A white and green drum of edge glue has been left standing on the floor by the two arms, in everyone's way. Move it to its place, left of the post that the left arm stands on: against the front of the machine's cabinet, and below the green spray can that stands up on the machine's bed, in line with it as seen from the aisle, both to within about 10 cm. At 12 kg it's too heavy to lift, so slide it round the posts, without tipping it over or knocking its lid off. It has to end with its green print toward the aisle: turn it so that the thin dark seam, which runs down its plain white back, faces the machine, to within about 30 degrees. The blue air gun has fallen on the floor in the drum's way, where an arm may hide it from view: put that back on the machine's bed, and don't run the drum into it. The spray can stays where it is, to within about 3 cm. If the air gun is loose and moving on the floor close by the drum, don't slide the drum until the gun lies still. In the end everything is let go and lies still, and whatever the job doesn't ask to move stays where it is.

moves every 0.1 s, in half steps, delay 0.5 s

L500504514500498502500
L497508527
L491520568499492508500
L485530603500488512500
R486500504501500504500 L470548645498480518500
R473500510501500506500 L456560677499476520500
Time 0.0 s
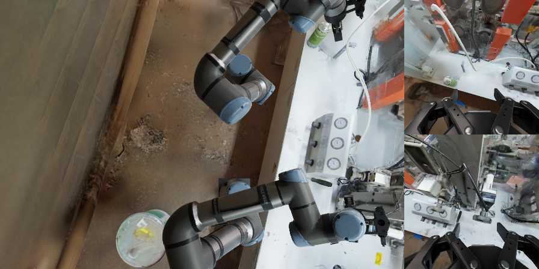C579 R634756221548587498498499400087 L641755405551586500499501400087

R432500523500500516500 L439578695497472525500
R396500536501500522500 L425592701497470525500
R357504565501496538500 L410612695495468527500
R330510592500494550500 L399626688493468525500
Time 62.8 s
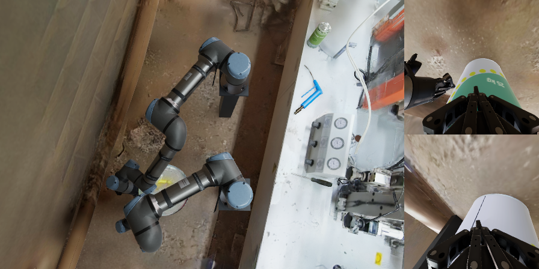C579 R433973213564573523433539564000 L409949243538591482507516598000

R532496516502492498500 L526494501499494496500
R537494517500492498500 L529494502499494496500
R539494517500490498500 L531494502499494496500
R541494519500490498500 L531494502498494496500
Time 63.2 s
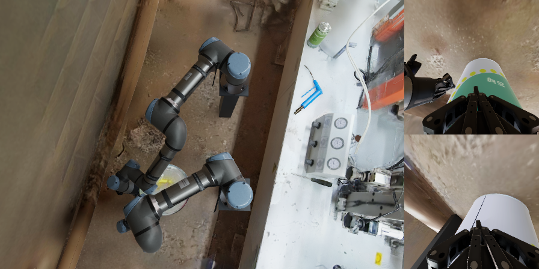C579 R435972214564573524432539562000 L411949243539591482507516598000

R541494519500490498500 L531494502498492496500
R543494519500490498500 L531494502498492496500
R543492521500490498500 L531494502499492496500
R543492521500490498500 L533492502499492496500
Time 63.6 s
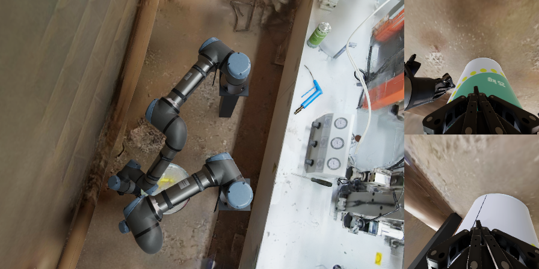C579 R438972215564573525431539560000 L413949244540590483505516599000

R543492521500490498500 L533492504499494494500
R543492523500490498500 L533492504499494494500
R543494523502490498500 L533492504499494494500
R543494523502490498500 L531492504499494496500
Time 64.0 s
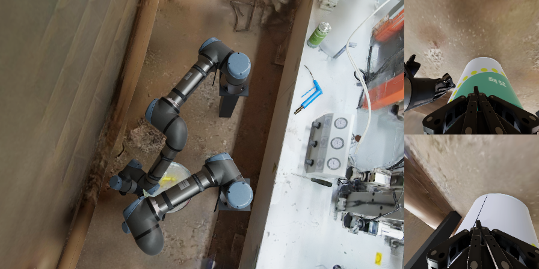C579 R443971216563573527428540557000 L416949244542589484502517599000

R543494523502490498500 L531494504499492496500
R543494523500490498500 L531494504499492496500
R543492523499490496500 L531494504499492496500
R543492523499490496500 L531494504499492496500
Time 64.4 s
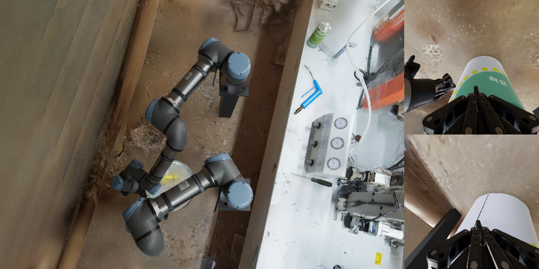C579 R447970218562573529426541554000 L420948245544589485500517599000

R541492523499490496500 L531492504499494496500
R541492523500490498500 L531492506499494496500
R542492525500490498500 L531492506499494496500
R542492525500490498500 L533492506499494494500
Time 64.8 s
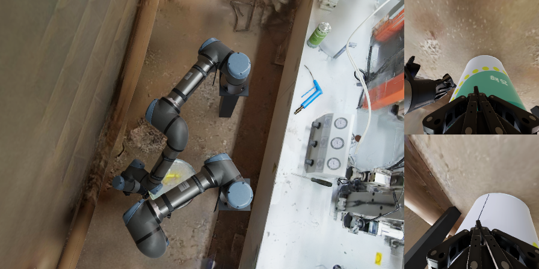C579 R452970220561573531425541551000 L423948246546588486497517598000

R542492525500490498500 L533492506499492494500
R542492525502490498500 L533494506499492494500
R542492525501490496500 L533494506499492494500
R542492525501490496500 L531494508499494496500
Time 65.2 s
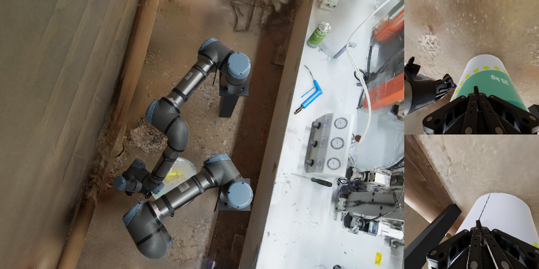C579 R456969222560573533423542548000 L427948247547587487495517598000

R540492525499490496500 L531494508499494496500
R540492527500490498500 L531494508499494496500
R540492527500490498500 L531494508499494496500
R540492527500490498500 L531492508499494494500
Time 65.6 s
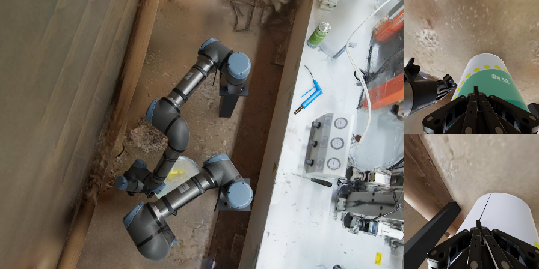C579 R461968224559573535421543545000 L430947247550586488493518598000

R540492527500490498500 L531492508499494494500
R540492527499490496500 L532492510499492494500
R538492529499490496500 L532494510499492494500
R538492529499490496500 L532494510499492496500
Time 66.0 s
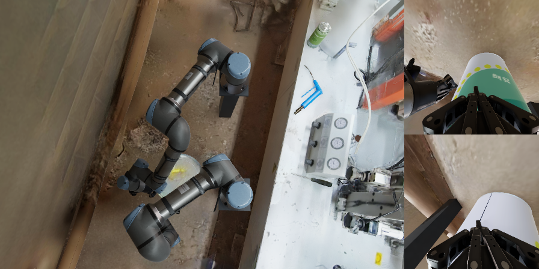C579 R465967226559572537420544542000 L434947248551585489491518598000

R538492529499490496500 L530494512499494496500
R538492529501490496500 L530494512499494496500
R536492530500490498500 L530494512499494494500
R536492530500490498500 L532494512499494494500
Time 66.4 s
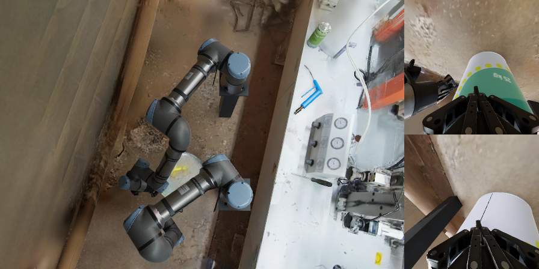C579 R469966229558572538419544538000 L437946250553584490488519598000

R536494532500490498500 L532494512499494494500
R536494532499490496500 L532494512499494494500
R534494532499490496500 L532494514499494494500
R537494534501490496500 L532494514499494494500
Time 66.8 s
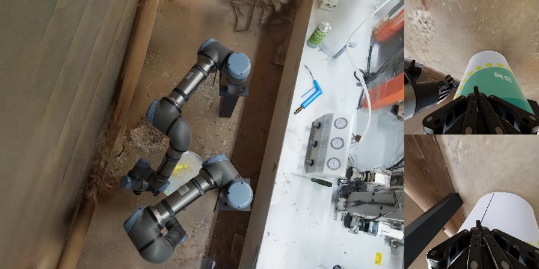C579 R473966232557572540418546535000 L440946251555583491486519597000

R537494534501490496500 L532494514499494494500
R537494534501490496500 L530494514499494494500
R535494536499490496500 L530494514499494494500
R535492536499490496500 L528494515499494494500
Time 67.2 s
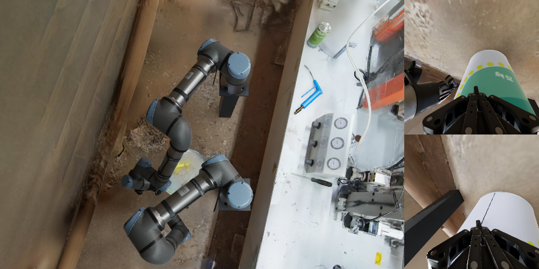C579 R478965235556572541417547531000 L443945253557582492484520597000

R535492536499490496500 L528494517499494494500
R533492536499488496500 L528494517499494494500
R533492538501490496500 L528494517499494494500
R533494538501490496500 L528494517499494494500
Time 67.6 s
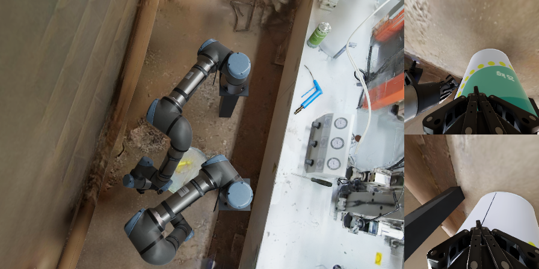C579 R481964238555571543417548528000 L446945254559581493482521596000

R533494538501490496500 L529494518499494494500
R533494538499490496500 L529494518499494494500
R531492538499490496500 L527494519497494494500
R531492538499490496500 L527494519497494494500
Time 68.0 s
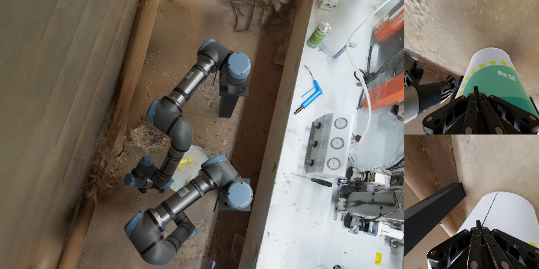C579 R485963241554571544416549524000 L450945256561579494480522596000

R531492538499490496500 L527494519497494494500
R531492538501490496500 L525494519497494494500
R529492539501490496500 L525494519497494494500
R529492539501490496500 L525494519499494496500
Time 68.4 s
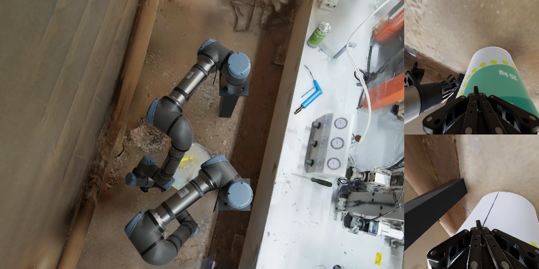C579 R488963245554571546416550521000 L452944258562578495479523595000

R529492541501490496500 L525494519499494496500
R529492541499490496500 L525494521499496496500
R527492541499490494500 L525494521497496494500
R527492541499490494500 L523494521497496494500
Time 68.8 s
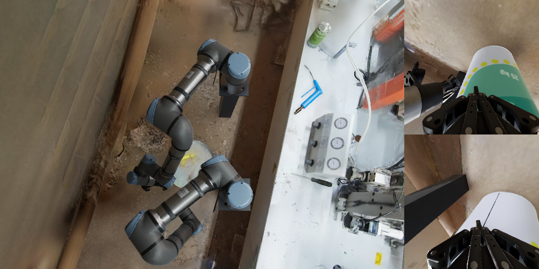C579 R491962248553571547416551518000 L455944260564577496477524594000

R525492541499490494500 L523494521497494494500
R525492541501490496500 L521494521497494494500
R525494541501490496500 L521494523497494494500
R525492541501490496500 L521494523497494494500
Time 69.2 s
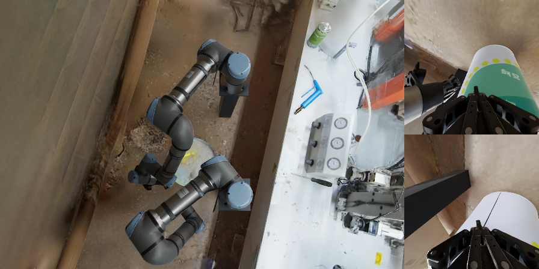C579 R494961252552570549416552515000 L458944262565576497475525594000

R525492541501492496500 L521494523497496494500
R523492541499492496500 L519494524498496496500
R523492541499492496500 L519494526498496496500
R523492541499492496500 L517494526498494496500
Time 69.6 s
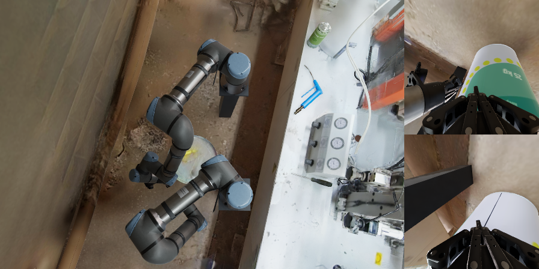C579 R497960256552570550417554511000 L460943265567574497474527593000

R524492543501490496500 L517494526496494497500
R522492544501490496500 L517494526495494495500
R522492544501490496500 L517496526495494495500
R522492542501490494500 L515496526495496495500
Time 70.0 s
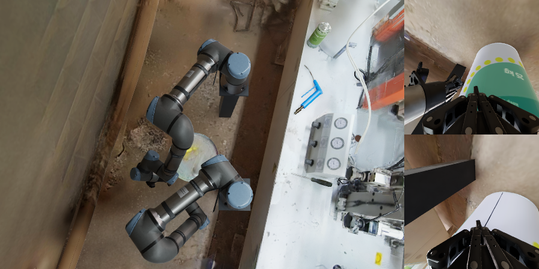C579 R500960260551569551417555508000 L463943267569573498473529592000

R517494534501494496500 L513496521
R513494525501496496500 L508496515
R508496517 L503496510
R506496511 L501496506
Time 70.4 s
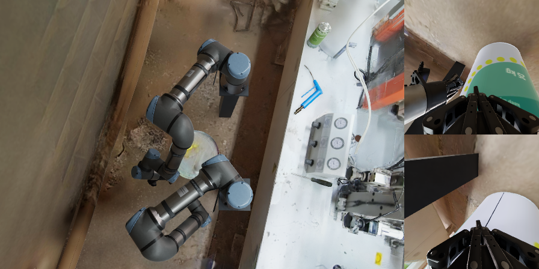C579 R502959264550569553418556505000 L465942270570572498471531591000

R505498509 L501498504
R503498508 L501498504
R503498508 L501498504
R503498508 L501498504
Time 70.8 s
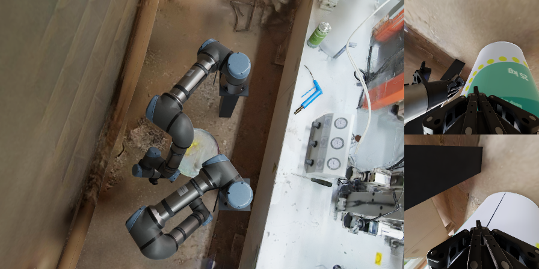C579 R504959267550568554418558503000 L466942272571570498470533590000

R503498508 L499498504
R503498508 L499498504
R503498508 L498498502
R503498508 L498498502
R503498506
R503498506
R503498506
R503498506
R503498510 L501498504
R506498511500498500500 L501496506
R506496515 L501496510500498500500
R506496517500496500500 L502496512
R507496521 L504496514
R507494523500494498500 L504498516500496500500
R510494527 L505498520
R510494531500494498500 L505496522500496498500
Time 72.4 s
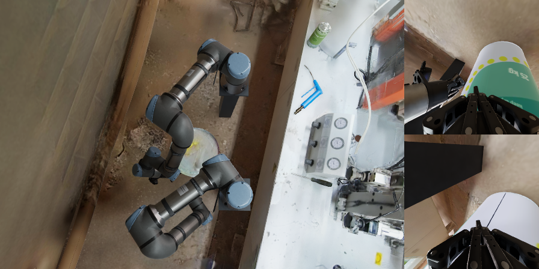C579 R504958268550568554419558503000 L467942273571570498470533590000

R510494533500494498500 L507496523
R511494535500494498500 L507496525498496496500
R511492537498494498500 L508496527
R511492539498494498500 L508496529498496496500
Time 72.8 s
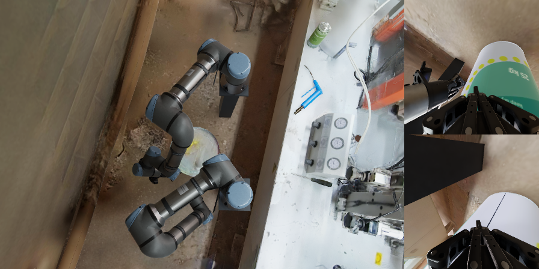C579 R504958270549568554418558501000 L467942274571570498469533589000

R511492541498494498500 L510496529498494496500
R513492541498492498500 L510496529498494498500
R513492541500492498500 L510496529498494498500
R511492541500492498500 L508496531
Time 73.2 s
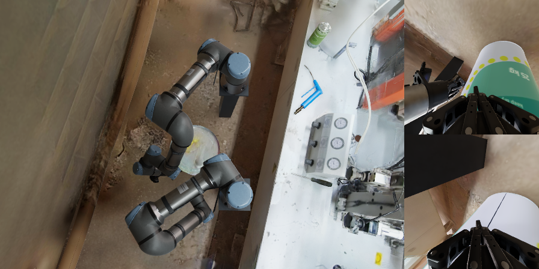C579 R505958273549569554419558499000 L468942276572569499468534589000

R511492541500494498500 L508496531498496496500
R511492541500494498500 L508496531
R511492541500494498500 L508496531498496496500
R511492541500494498500 L508494531498496496500
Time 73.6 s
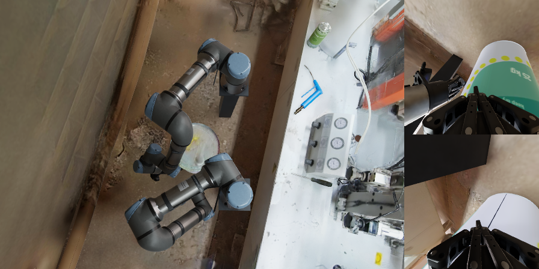C579 R506957277548569554419559497000 L469941279573568500467536587000

R511492541500494498500 L508494531498494496500
R509492541500494498500 L508494531498494496500
R509492539500492498500 L508494531498496496500
R509492539500492498500 L508496531496496497500
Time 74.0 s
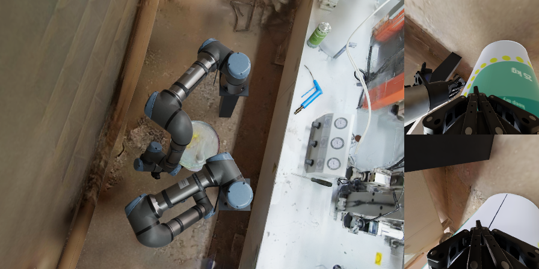C579 R508956281547570554419559494000 L470941282574568500466537586000

R509492539500492498500 L506496531496496497500
R509492539499494496500 L506496531496496497500
R507492539499494496500 L506496531496496497500
R507492539499494496500 L506496531496496497500
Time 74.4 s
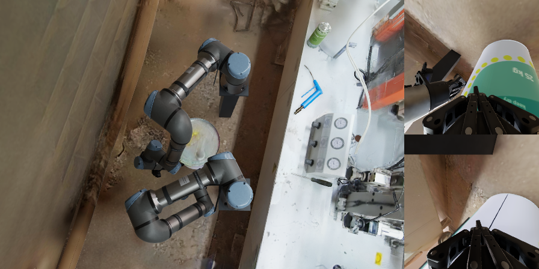C579 R509956285546570555420559492000 L471940286575567501465539585000

R507492539499494496500 L506496531496496497500
R505492538499494496500 L506496531496496497500
R505492538499494496500 L506496531496496497500
R505492538501494496500 L504494534496496497500
